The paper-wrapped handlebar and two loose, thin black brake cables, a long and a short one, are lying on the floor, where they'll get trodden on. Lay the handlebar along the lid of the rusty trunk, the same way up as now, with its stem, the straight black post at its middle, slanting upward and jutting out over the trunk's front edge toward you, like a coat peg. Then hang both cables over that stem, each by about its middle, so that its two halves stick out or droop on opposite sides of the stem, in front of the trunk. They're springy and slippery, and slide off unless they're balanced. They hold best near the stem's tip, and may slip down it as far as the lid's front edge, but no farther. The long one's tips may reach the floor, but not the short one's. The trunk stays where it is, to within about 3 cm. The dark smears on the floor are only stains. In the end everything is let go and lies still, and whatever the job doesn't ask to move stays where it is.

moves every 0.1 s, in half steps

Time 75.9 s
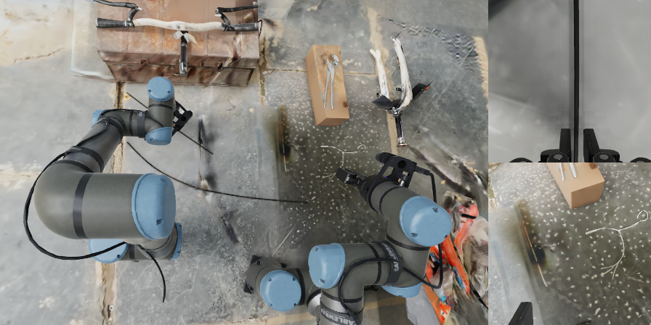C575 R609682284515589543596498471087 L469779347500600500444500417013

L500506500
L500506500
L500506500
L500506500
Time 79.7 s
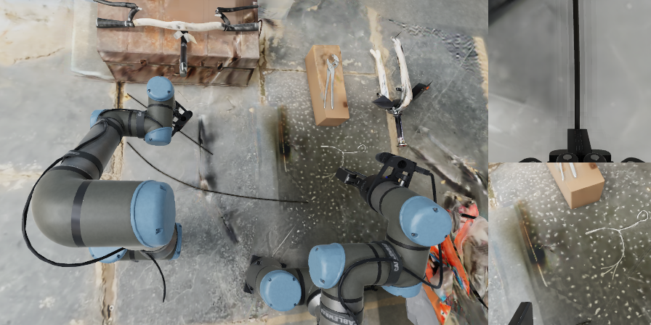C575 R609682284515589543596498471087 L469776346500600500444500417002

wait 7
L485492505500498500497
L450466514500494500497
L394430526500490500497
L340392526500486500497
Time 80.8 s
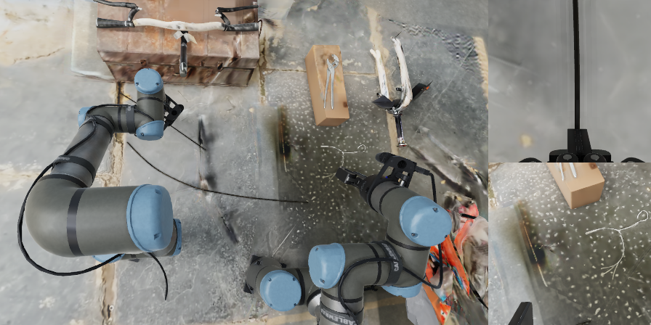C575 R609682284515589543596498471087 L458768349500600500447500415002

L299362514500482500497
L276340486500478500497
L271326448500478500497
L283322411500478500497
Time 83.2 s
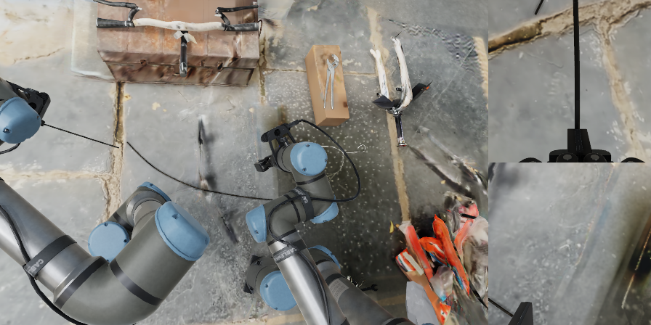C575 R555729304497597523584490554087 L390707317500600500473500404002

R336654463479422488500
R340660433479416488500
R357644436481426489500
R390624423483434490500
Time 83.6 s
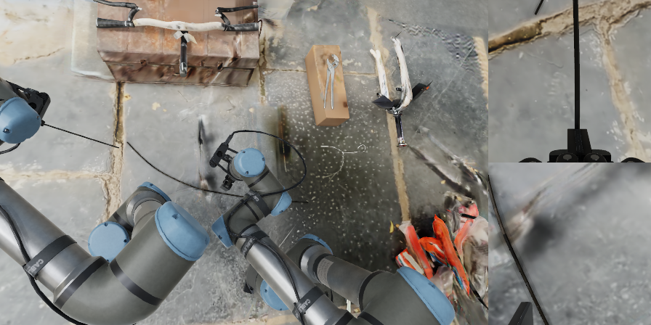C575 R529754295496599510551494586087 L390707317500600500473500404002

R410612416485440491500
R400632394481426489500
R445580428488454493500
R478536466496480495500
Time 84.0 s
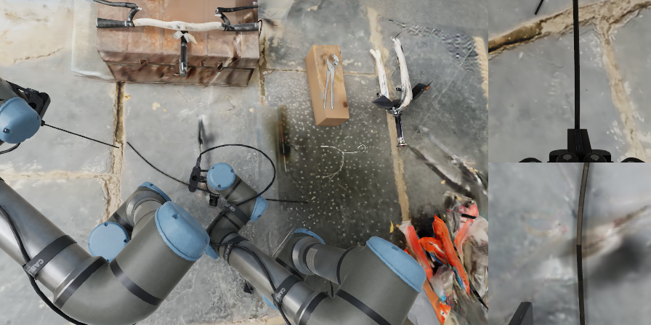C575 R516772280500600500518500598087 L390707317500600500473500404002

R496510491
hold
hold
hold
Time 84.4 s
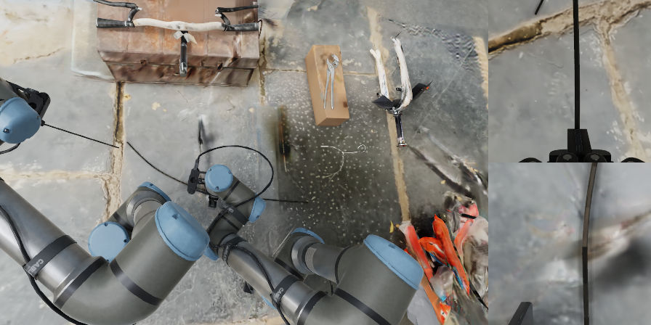C575 R515773280500600500517500599087 L390707317500600500473500404002

R498508499500500500478
R498514499500500500478
R497514501500500500479
R498514499500500500473
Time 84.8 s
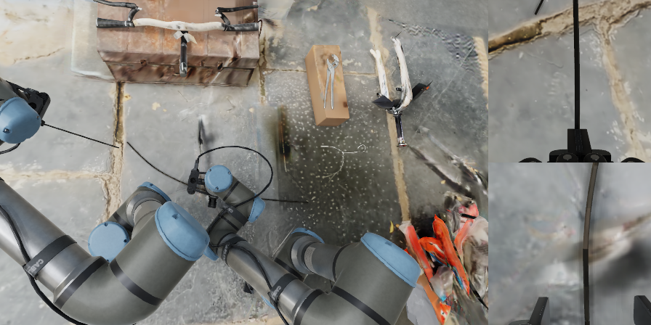C575 R515775280500600500517500599065 L390707317500600500473500404002

R498514499500500500479
R498516499500500500479
R497514501500500500469
R498514499500500500479
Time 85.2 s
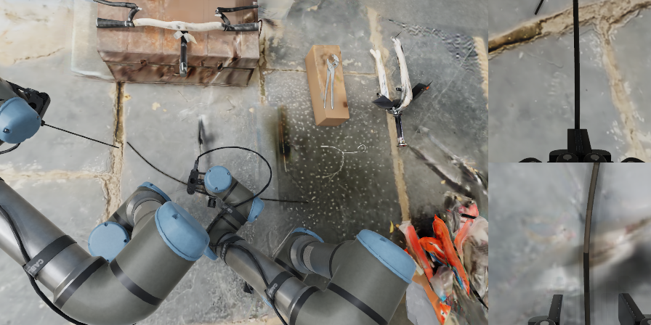C575 R515777280500600500517500599037 L390707317500600500473500404002

R498514499500500500479
R498512499500500500494
R498510499498500499489
R498510499498500499489
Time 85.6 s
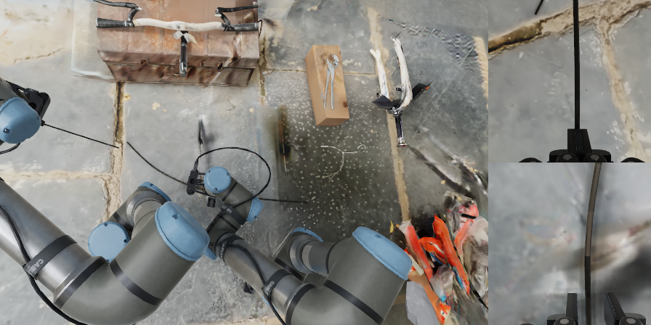C575 R514779280500600500517500599018 L390707317500600500473500404002

R498510499500500500490
R497508501
R500508500
R500508500
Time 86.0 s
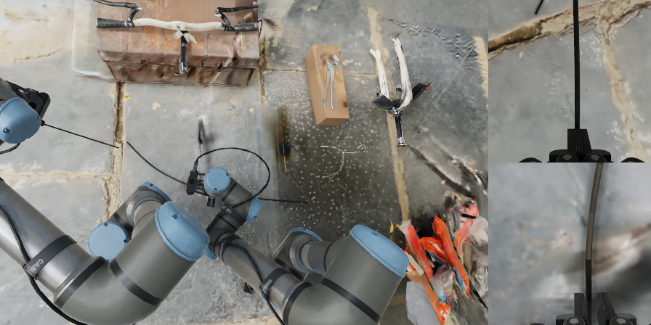C575 R514780280500600501517499599013 L390707317500600500473500404002

R501508498
R501506498
R500504500
R500506500
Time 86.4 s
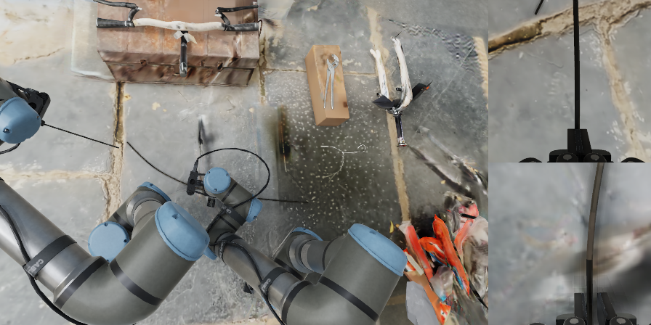C575 R514781280500600500517500599013 L390707317500600500473500404002

R500506500
R500506500
R500504500
R500506500
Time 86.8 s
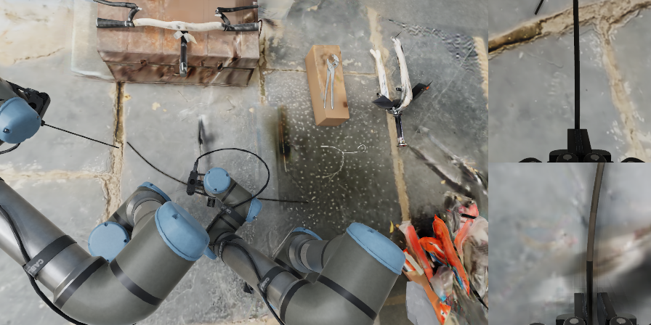C575 R514782280500600501517499599013 L390707317500600500473500404002

R500504500
R500506500
R500506500
R500506500
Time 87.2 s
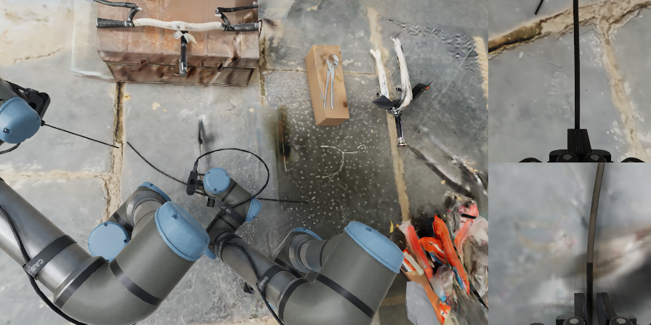C575 R514783280500600501517499599013 L390707317500600500473500404002

hold
hold
hold
hold
R500500500500500500487
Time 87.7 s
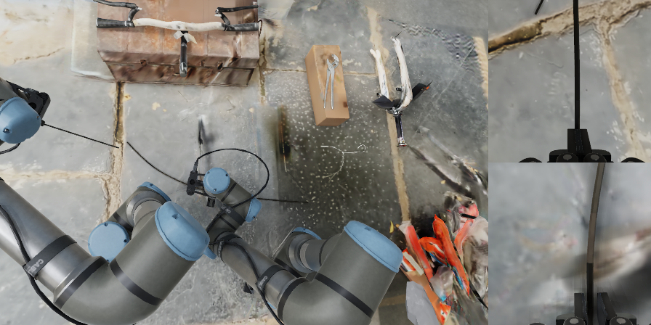C575 R514783280500600500517500599013 L390707317500600500473500404002

R500500500500500500487
R500500500500500500487
hold
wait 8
R501492498
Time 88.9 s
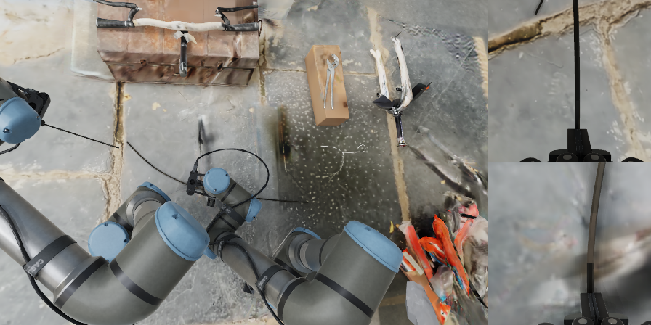C575 R514783280500600500517500599003 L390707317500600500473500404002

R501484498
R500476496
R498474496
R498474496
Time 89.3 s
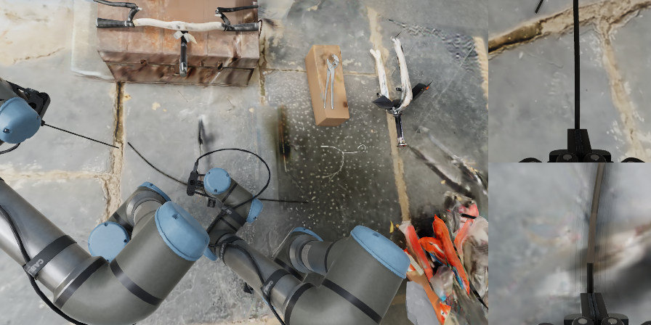C575 R515780279500600500517500599003 L390707317500600500473500404002

R498474499
R498482499
R497490501
hold
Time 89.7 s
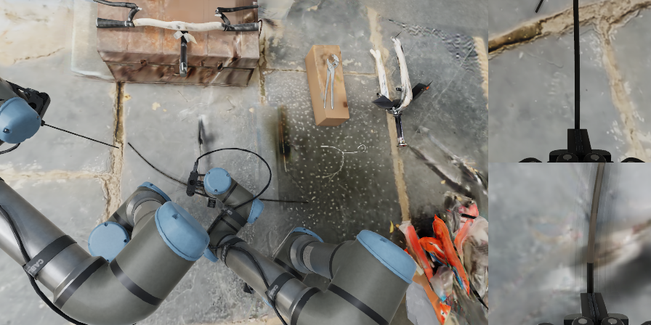C575 R514777278500600500517500599003 L390707317500600500473500404002

hold
hold
R502490508
R506484517
R509476524
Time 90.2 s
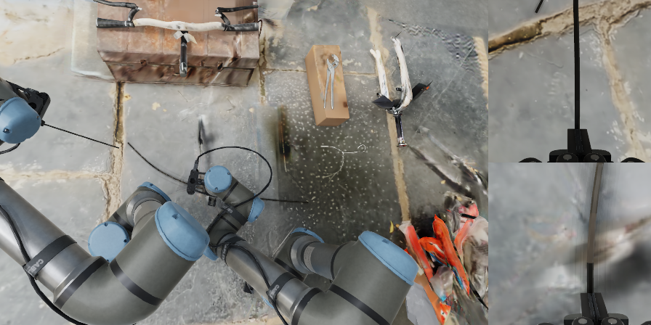C575 R515775280500600500517500599003 L390707317500600500473500404002

R508478526500498500497
R507482520
R507482520
R509480519500498500497
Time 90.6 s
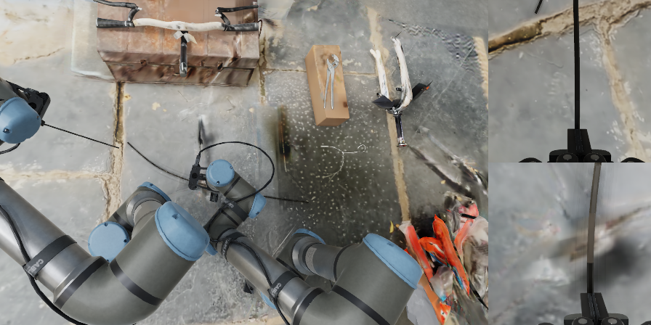C575 R516772284500600500516500599003 L390707317500600500473500404002

R509476524
R509476524
R509478524500498500497
R509476524
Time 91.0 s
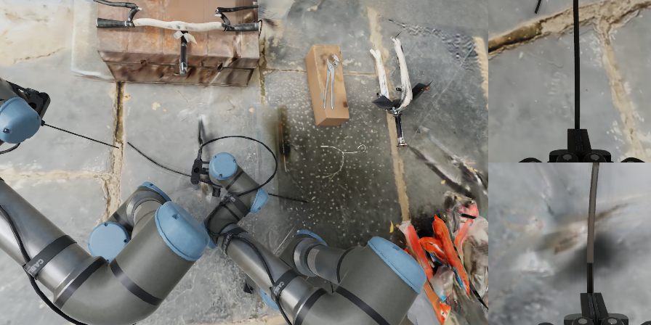C575 R518768288500600500515500599003 L390707317500600500473500404002

R509476524
R506482517
R505482519500498500497
R505480519
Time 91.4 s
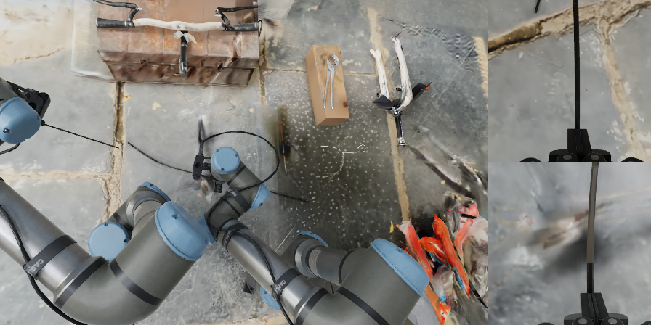C575 R519765291500600500514500599003 L390707317500600500473500404002

R506476525500496500497
R507478523
R509476524
R509476524
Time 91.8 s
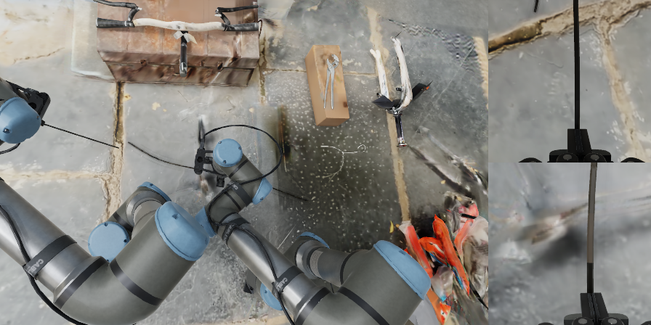C575 R520761296500600500512500599003 L390707317500600500473500404002

R509476524500498500497
R505482519
R505482519
R503480518500498500497
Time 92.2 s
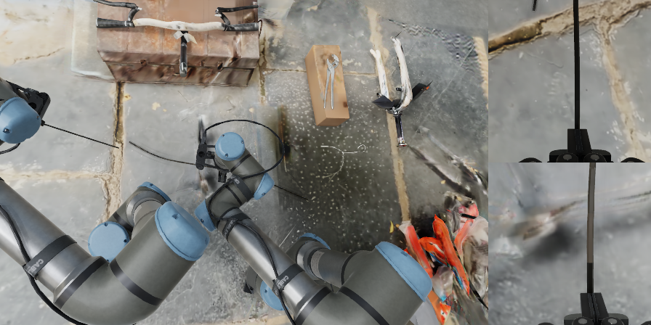C575 R521757299500600500511500599003 L390707317500600500473500404002

R505474524
R503476523
R505476524500498500497
R505476524
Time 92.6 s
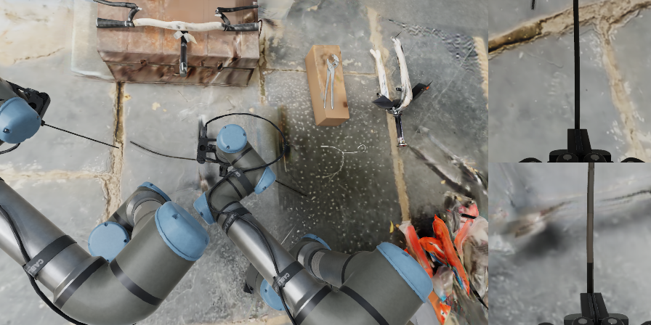C575 R522752303500600500510500599003 L390707317500600500473500404002

R506476522500496500497
R503480518
R501480517
R500478519
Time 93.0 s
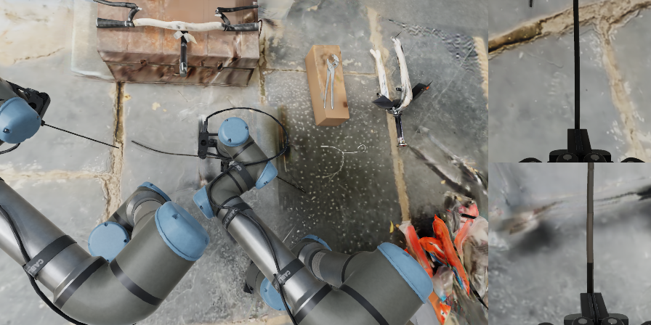C575 R522748307500600500509500600003 L390707317500600500473500404002

R501474522500498500497
R501474522
R501474522
R501476522500498500497
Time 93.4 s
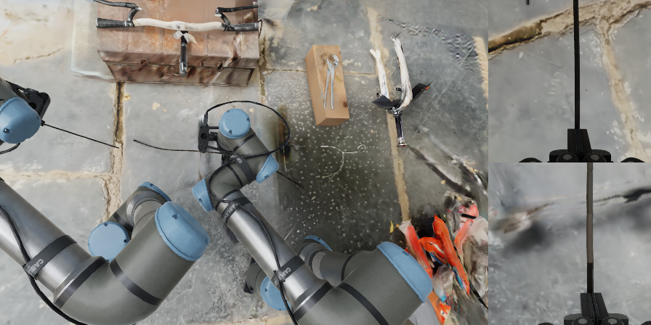C575 R522744310500600500508500600003 L390707317500600500473500404002

R501476522
R501480517
R500478516500498500497
R499478518
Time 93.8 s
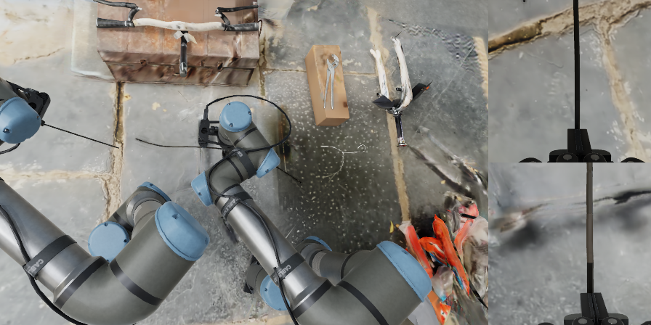C575 R522740313500600500506500600003 L390707317500600500473500404002

R497474521500496500497
R498474520
R498474520500496500497
R498474520
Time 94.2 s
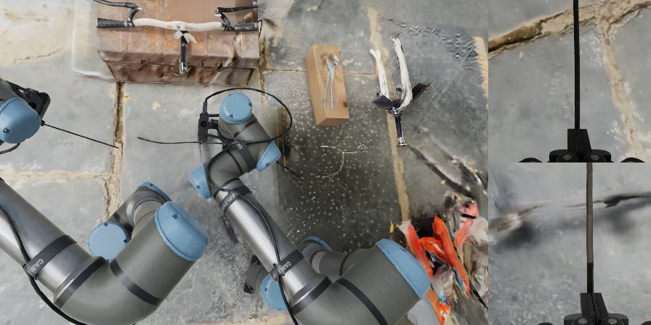C575 R522735317500600500504500600003 L390707317500600500473500404002

R497474521
R498478515498498499497
R498478515
R495478516500496500497
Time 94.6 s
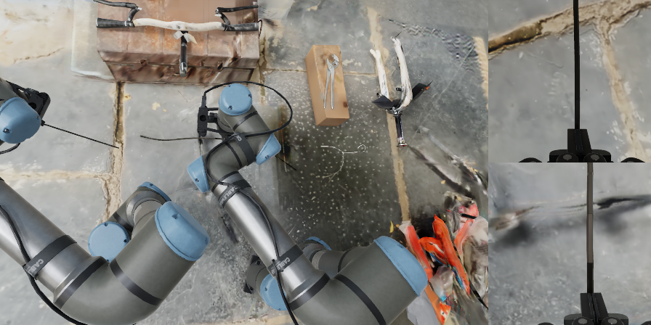C575 R521731320500600500503500600003 L390707317500600500473500404002

R493474519
R494474518
R494472518500498500497
R494472518
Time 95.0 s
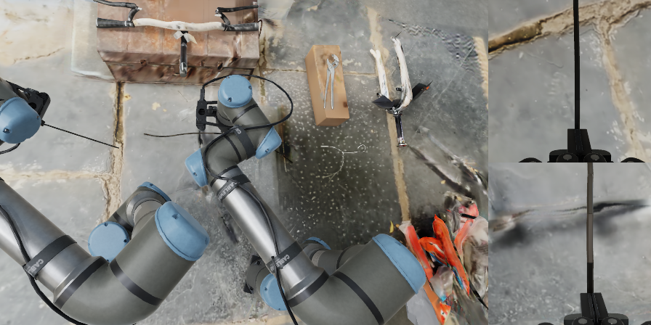C575 R520726323500600500502500600003 L390707317500600500473500404002

R493472519500496500497
R496480514
R494480515
R492478514
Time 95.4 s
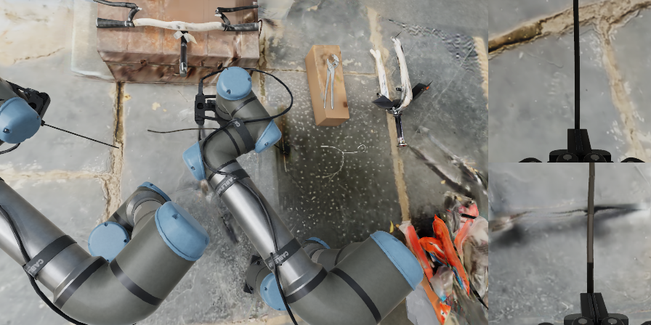C575 R519722326500600500500500600003 L390707317500600500473500404002

R490472517498498499497
R491472515
R493474517500496500497
R493474517
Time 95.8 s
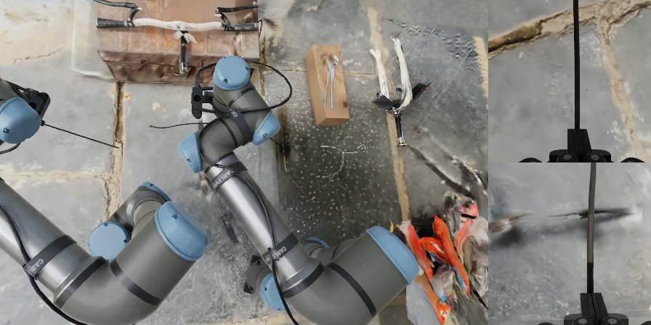C575 R517716328500600500499500600003 L390707317500600500473500404002

R493474517
R492478514500498500497
R492478514
R492478514498496499497
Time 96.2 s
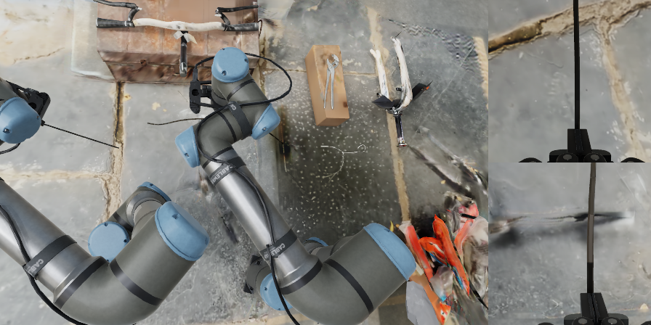C575 R515712331500600500497500600003 L390707317500600500473500404002

R489472514
R489474514
R489472514500498500497
R488474516
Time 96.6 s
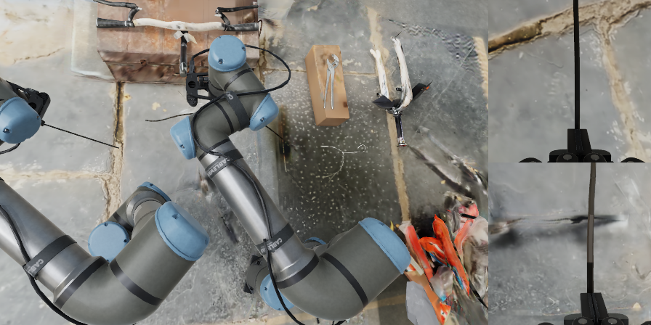C575 R513707334500600500496500600003 L390707317500600500473500404002

R488472516
R490480513500498500497
R491478511
R491478511500496500497
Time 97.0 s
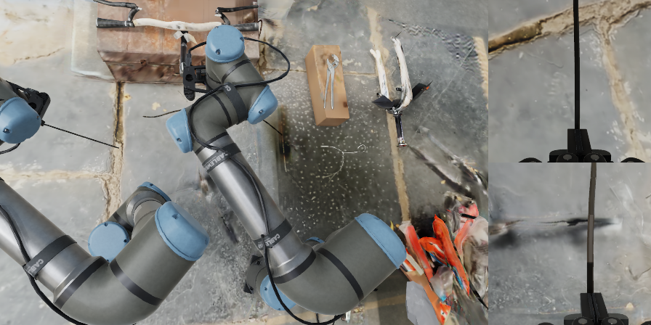C575 R512703336500600500495500600003 L390707317500600500473500404002

R488472516
R488474516
R488474516500498500497
R489474514
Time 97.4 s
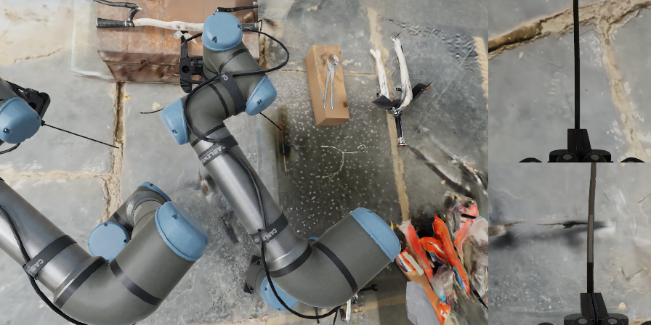C575 R510698339500600500493500600003 L390707317500600500473500404002

R490476513500496500497
R490476513
R489476514
R488474516500498500497
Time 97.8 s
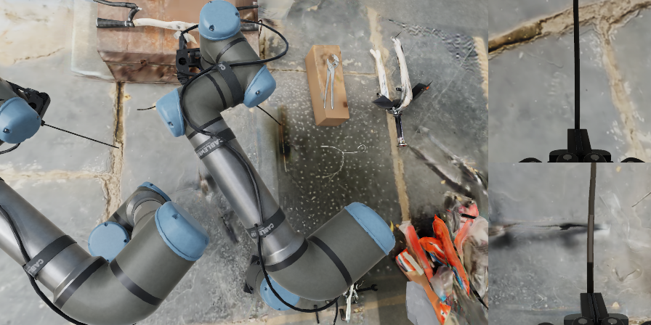C575 R508693341500600500492500600003 L390707317500600500473500404002

R491480511
R494490506
hold
hold
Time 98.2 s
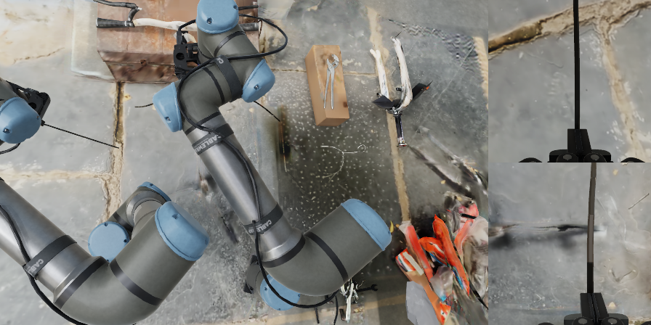C575 R507691342500600500491500600003 L390707317500600500473500404002

hold
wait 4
R497500505
R486496520
R468490542
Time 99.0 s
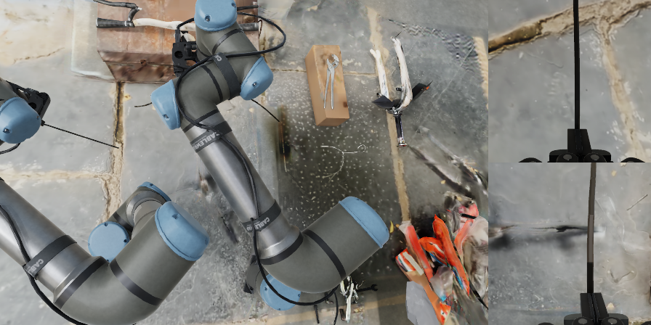C575 R505691344500600500491500600003 L390707317500600500473500404002

R453486560
R443490573
R438496577
R438502577
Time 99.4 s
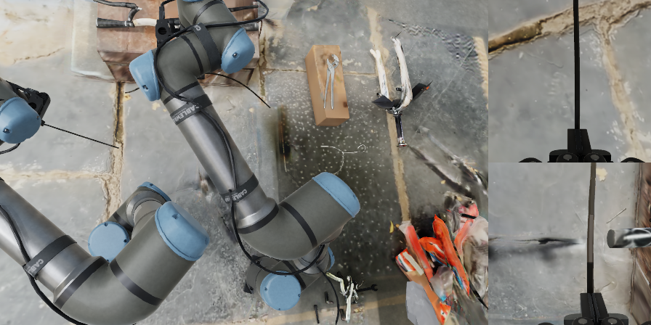C575 R495689357500600500491500600003 L390707317500600500473500404002

R441510572
R449516563
R456520551
R467518536
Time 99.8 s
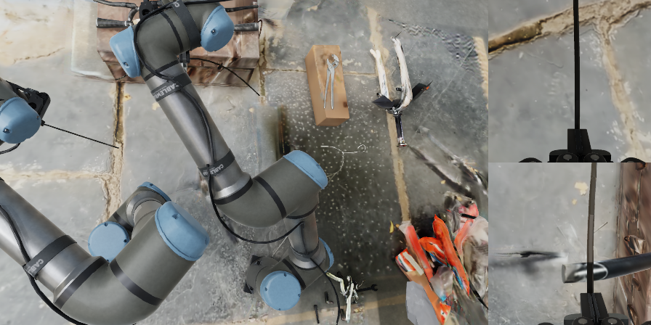C575 R486691368500600500491500600003 L390707317500600500473500404002

R481514521
R492506509
hold
hold
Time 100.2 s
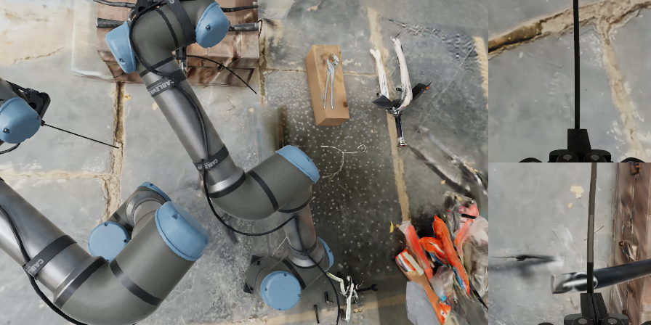C575 R485692370500600500491500600003 L390707317500600500473500404002

hold
hold
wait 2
R500510500
R500518500500498500497
